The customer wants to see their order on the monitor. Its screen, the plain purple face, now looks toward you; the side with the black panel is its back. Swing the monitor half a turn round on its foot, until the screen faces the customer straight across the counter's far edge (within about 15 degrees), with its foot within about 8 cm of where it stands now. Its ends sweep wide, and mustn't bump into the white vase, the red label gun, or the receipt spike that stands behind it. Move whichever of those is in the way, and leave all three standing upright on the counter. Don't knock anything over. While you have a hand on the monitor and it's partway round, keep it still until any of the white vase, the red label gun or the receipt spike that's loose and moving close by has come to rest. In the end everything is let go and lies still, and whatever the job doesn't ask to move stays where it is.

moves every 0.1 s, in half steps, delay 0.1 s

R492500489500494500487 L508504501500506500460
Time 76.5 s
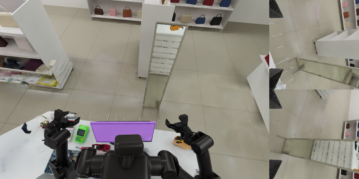C556 R580776368481559578597502522103e609768250 L387777372532560573591502458103e388788272

R486502478500488500487 L516508499500514500460
R472502456502478502489e473510452 L536518499500528498460
R460502438505468503495e459506422 L551524499500540498465e493494483
R454512417502462502500 L557530500497546496479e483484483
R446514408502458502500 L552532496498546498488
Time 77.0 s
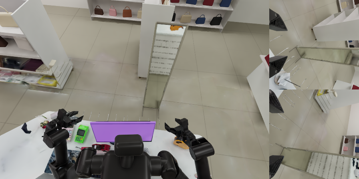C556 R570776354458556572587502549090e601767236 L399781372555559559572502430047e387787272

R441516401500454502500e436456384 L558534497498550498500
R441522399498454502500e440442397 L561534499498550498500e471472507
R445522400498456502500 L561530501498550498500e459462512
R441520401499456504500 L557534498496550501500
R442516405501456504500 L558534497498550500500
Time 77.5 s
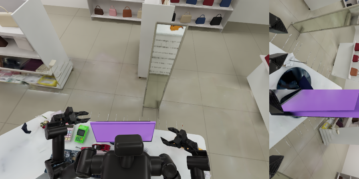C556 R556779331433554552562501579090e589760217 L414789371575559530537501407045e381781275

R444514407501456504500 L561530501500550498500
R446514408501456504500e480456469 L561528501500550498500e466454555
R447512410501456504500e491452475 L562526503500550498500e467448565
R452514415498460502500 L551530501496548503500
R455510425499464504500 L553526502498546500500
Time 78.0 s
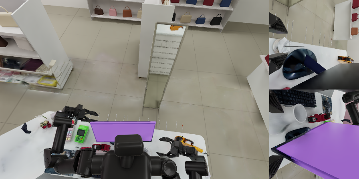C556 R542781308417552522525500597090e583751209 L430797369581557492491499400045e376774288

R466506447501474504500e509458492 L540512509502532500500
R477504466500484502500e517450495 L528504509502520500500e497478541
R490504478496492501500 L513500506502510500500e487474519
R497502493 L498502502
L498498502
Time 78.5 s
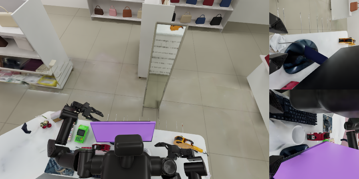C556 R537782300414550510512500599090e584745208 L436799370579557479474500403045e378772298

hold
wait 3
R492506501 L510508500
R482512503 L520514496
R462524505 L533524490e491490494
R449534508e522490510 L543534488e489488494
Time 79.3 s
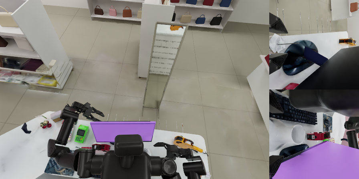C556 R533786302415551511513499599090e586745209 L441802370580557480475501403045e378772298

R442532505e529490515 L542538484
R441532501 L544534486
R447524500 L542532486
R455518500 L538528487e500500498
R466514502 L528520489e496494499
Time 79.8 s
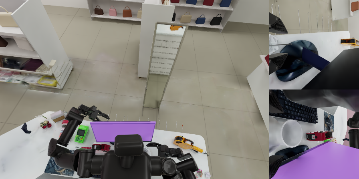C556 R521793303414550510512500599090e591745212 L450809367579557479475500403045e377772297

R474510501e523496516 L519516490
R486502501502500500460e518490511 L511508496500500500460
R495500497500498500460 L506504497500500500460
R498500498500498500460 L504502497500500500466
R500500500500500500460 L502502498500500500485
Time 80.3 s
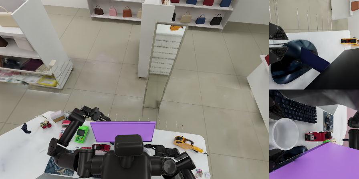C556 R518795303414550510512500599064e594745215 L453811366579557479474500403002e377771297

R500500500500500500460 L502502500e493488503
R500500502500500500460 Le493486503
R500492502500500500460 L496494499
R502484502e506484501 L495486497
R502476500e506480499 L495478497
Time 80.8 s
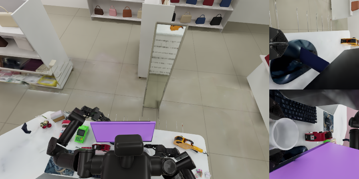C556 R519793303414551510513501599064e595744215 L452810366579558479474500403002e376770297

R499472496 L499472496
R497480496 L500480498
R498490500 L500490500
R496494499 L502494500
R496494499 L502496500
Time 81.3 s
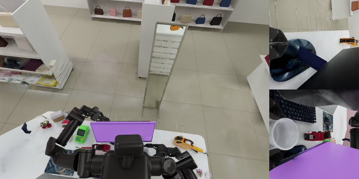C556 R519791303414551510512501599064e595742215 L452808365579558479474500403002e375768297

R496494499 L502496500
R496494499 L502494500
R496494499 L502496502
R496496499
hold
hold
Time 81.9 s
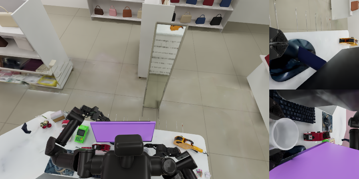C556 R519790303414550510511500599064e595742214 L452807365579557479474500403002e373766295

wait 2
R508500501 L490500492
R516500501 L481500483
R529502503 L457502467
R533502504 L438502453
R543504504e502484498 L426508443
R554504504e504482499 L424510439
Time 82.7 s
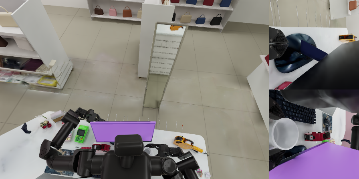C556 R525790303413549510511500599064e594742214 L442806357580556480474502403002e368759289

R557508502 L423512435
R554508504 L421512435495500505499
R550510505 L427516436493500505499
R529508505 L450522448491502506499e499506460
R527506505 L450514448496498499499e506540436
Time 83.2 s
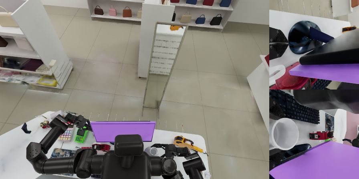C556 R536791303414550509511500599064e595740214 L424806343579558478473501404002e362745278

R523508504 L448516453
R521516504 L455520464
R511516502 L476522478
R504516501e509496506 L491522494
R502512502500500500527e509494506 L498516498498498500540e496484511
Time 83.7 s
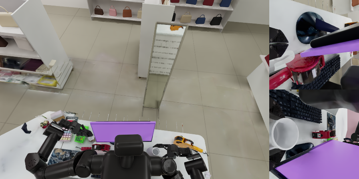C556 R539794304414550510512500599064e595741214 L417810337579557479474501403002e363750271

R502510500500500500527 L498508500498500500540e494480511
R504508499500500498523 L497506494498502502536
R506510501498502498510 L499504496498500502517
R506508501 L500502498500500500507
R506508501
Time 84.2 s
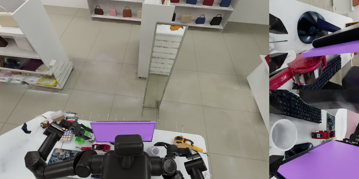C556 R538794304413549510511499599089e596741215 L417811337579557479474500403044e363748272

R506508501
R504506501
R502504500
hold
hold
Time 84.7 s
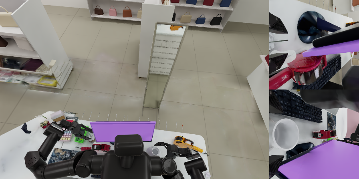C556 R539795304414549510511500599089e596740215 L417811337579557479474500403045e363748272

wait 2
R512492498 L493492503
R520484498 L483482505
R542466496 L463462511
R560452493 L448448514
R572446495 L437458491500492502515
R572442495 L435474467500484502515e509512437
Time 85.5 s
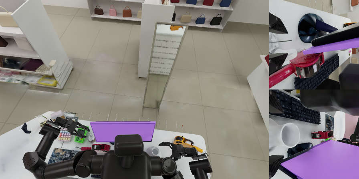C556 R550785302413549509511501599089e595737214 L407802338579558479475500403048e364749268

R567440498 L446506431500476498511e522520400
R559438499 L455534401498474498500
R543454500e509458504 L464542397498474498500
R529470501e511456506 L469534410498476498500
R514488497 L478522437498484498500e518476444
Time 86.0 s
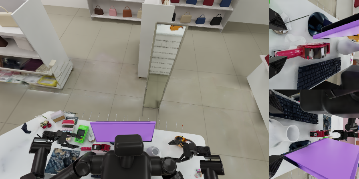C556 R562772302414549511512500599089e595732213 L396808318582557498497501400059e370753247

R504496497 L486514460498490500500e501460471
L492510477
Re503486504 L498504488
Re503486504
hold
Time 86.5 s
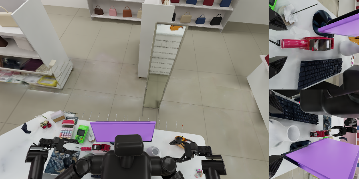C556 R563772301414550510512500599089e596729214 L394810313582558499500499400059e372750241

hold
hold
L508506501
L518512501
L538524499
L555534500500498500500e496480499
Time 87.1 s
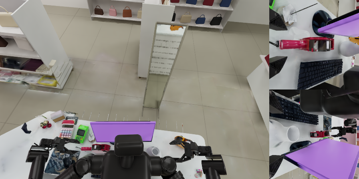C556 R563772301414550510512500599089e596728214 L398812314582558500500500400059e372749241

L558536497e494480499
L557540487
L550534493
L542528496
L530520498
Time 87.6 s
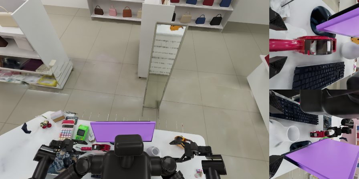C556 R563772301414550510512500599089e596728214 L411820314582558501502500400059e372748240

L524514500
L512508500500500498460
L506504499500500498460
L502502500498500500460
L500502500500500500469
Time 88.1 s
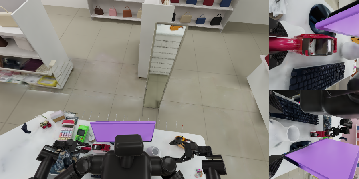C556 R563772302414550510512500599089e596728214 L414822314582557501502500400028e372749240

L500502500500500500473
L500502500500500500473
L500492500500500500473
L498484500
L496476499
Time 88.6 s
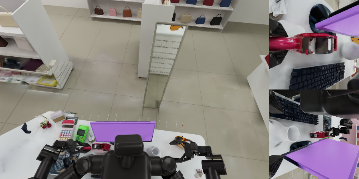C556 R563772302414550510512500599089e596728214 L413821314582557501502500400028e372748240

L498474500
L500484500
L500492500
L502496500
L502496500
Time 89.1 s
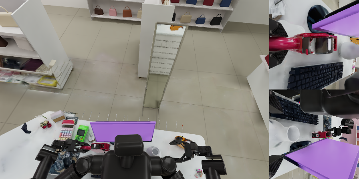C556 R563772302414550510512500599089e596728214 L413818314582557501502500400028e372748239

L500496500
L500496500
L500496500
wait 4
L489500496500504500490
L478500492500508500490
L450502491498514500490
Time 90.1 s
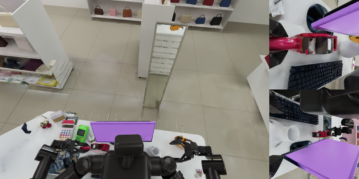C556 R563772302414550510512500599089e596728214 L410818312582557497497500400028e371748243

L429502489498520500490
L415504504500522502490
L411504515500524502490
L426512518500520502490e466484600
L442518517500516502490e472476599
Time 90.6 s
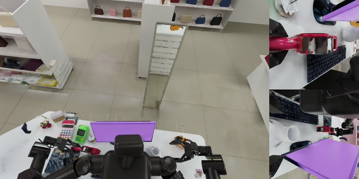C556 R563772302414550510512500599089e596728214 L391818313581556483478502402028e366748257

L468526504497510505490
L487528498497504505490
L498516500498500500525
L498508502498500500525e493480530
L498504502500500502522e493478526
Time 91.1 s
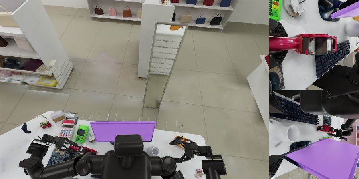C556 R563772302414550510512500599089e596728214 L389821314580557481475502403046e363746267

L496508489494502503509
L496506491
L497504496
L498504498
hold
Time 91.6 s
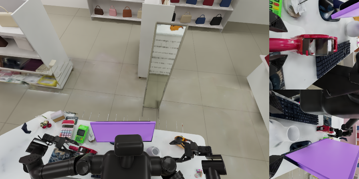C556 R563772302414550510512500599089e596728214 L388822313579557479475500403051e362744270

hold
hold
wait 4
L496488501
L490474502
L481446506
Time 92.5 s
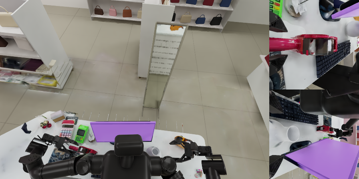C556 R563772302414550510512500599089e596728214 L386818313579557478474499403051e362742268

L473426507
L472414513509500502500e501474463
L477408517515502505500e497450474
L488394521527506513500
L496384523537510522500
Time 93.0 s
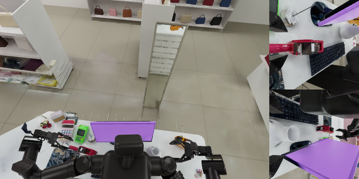C556 R563772302414550510512500599089e596728214 L382798318576563484472509404051e363737260

L511372537547512522500
L522372543551516521500
L537376548555520520493e506478477
L546378552557522520493e502478491
L560390550554526518495
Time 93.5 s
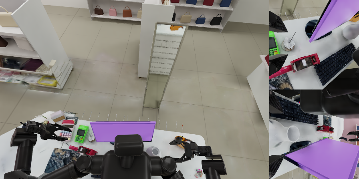C556 R563772302414550510512500599089e596728214 L389766330563578506455543422047e364732252

L573396552557530514500
L585402553559534511500
L591408552557534510500
L601416548554538508500
L608422547554540508500
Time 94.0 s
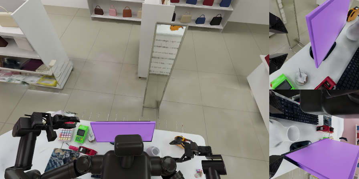C556 R563772302414550510512500599089e596728214 L410743343561574527434567466046e362731261

L616432544552542507500
L621436538550546507500
L624446534546548506500
L629452529544550506500
L632462522540552509500
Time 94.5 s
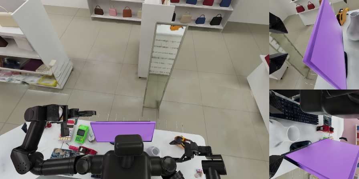C556 R563772302414550510512500599089e596728214 L445728354571564530430564530046e363724288

L635466517538554509500
L638474511534554510500
L640480507530554511500
L642488496527556513500
L643494490523556516500
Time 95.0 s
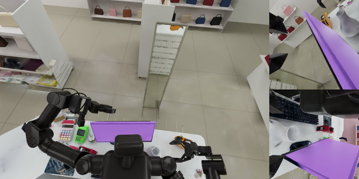C556 R563772302414550510512500599089e596728214 L479724357575565512451543576046e380712318

L645502479522556518500e628444619
L644508473518556519500e647444603
L638512464517554523500
L638516456515552526500
L623516451511544524500
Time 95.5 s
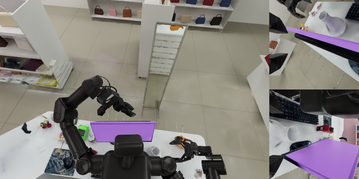C556 R563772302414550510512500599089e596728214 L510728351563577490482526595046e409701339

L599514453513536524500
L566512469509524517500
L541508480506516511500
L517504495503506506500
L505500495
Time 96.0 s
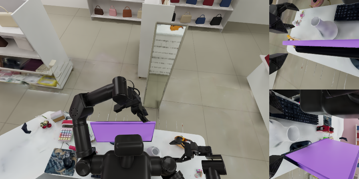C556 R563772302414550510512500599089e596728214 L525731343550585483499520598046e431689339

hold
L501498504
L501498504
L501498504
L501498504
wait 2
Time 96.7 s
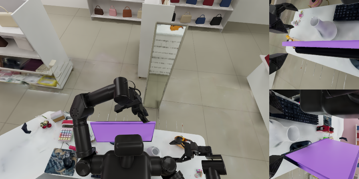C556 R563772302414550510512500599089e596728214 L525731344550585483499520598046e432688338

hold
L508510499
L515522495
L521540490e495490493
L524550489e494486491
L517548491
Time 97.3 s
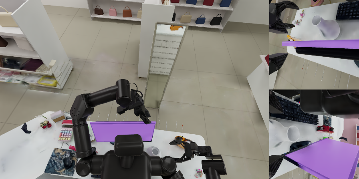C556 R563772302414550510512500599089e596728214 L531737343551585484499519598046e432687338

L513540494
L513534492
L512530490e500486490
L507518493500502500460e497478484
L496508499502500502460
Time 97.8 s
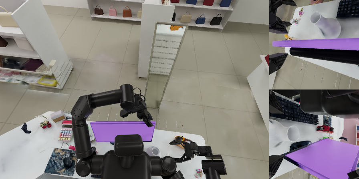C556 R563772302414550510512500599089e596728214 L534744341550585484499519598035e432686337

L498502500500500502465
L500504498498500502484
L499504496498500500488
L499504496500500500488e497490493
L499504496500502500488e499490492
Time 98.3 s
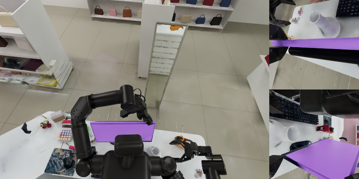C556 R563772302414550510512500599089e596728214 L534744342551585484499519598013e432684336

L498502498
hold
hold
hold
L501502506500496502490
L501502516500492502490
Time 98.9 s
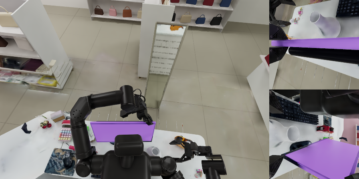C556 R563772302414550510512500599089e596728214 L534744342550585484498519598013e432683335

L504500542500480500490
L506498564500470500490
L500500589502460500490
L493500603504454499490
L480500612502450502490
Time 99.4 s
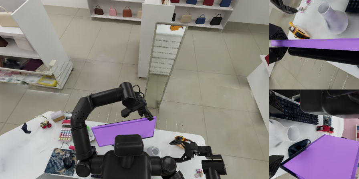C556 R563772302414550510512500599089e596728214 L535744355553585497473520594013e433681333

L472500611502450502490
L463500609504450501490
L456498604502450502490
L445498600502450502490
L440498595502450500490
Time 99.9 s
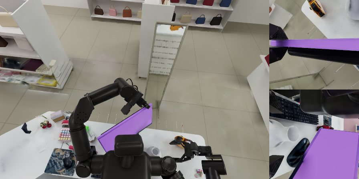C556 R563772302414550510512500599089e596728214 L528744378549585519436521574013e431679331

L431498588502450502490
L424498583502450502490e457504498
L418498572502452500490e448506495
L414500565502452498490
L404500554502450502490
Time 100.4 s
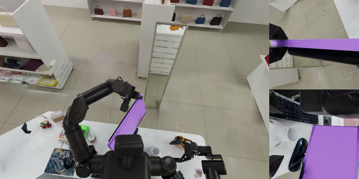C556 R563772302414550510512500599089e596728214 L511744397537585538411520541013e422678329

L400498543500450502490
L398498529500452500490e442496474
L395498524500452500490e440500473
L392498510500452500490
L394498499500452500490
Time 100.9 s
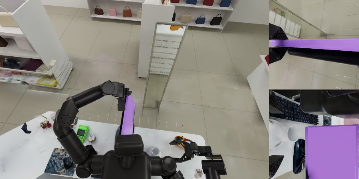C556 R563772302414550510512500599089e596728214 L486744404517585550402519500013e410676322

L394498487500452500490
L396498479500452500490
L398498468500452500490
L399498460500452500490
L405498449500452500490e457500453
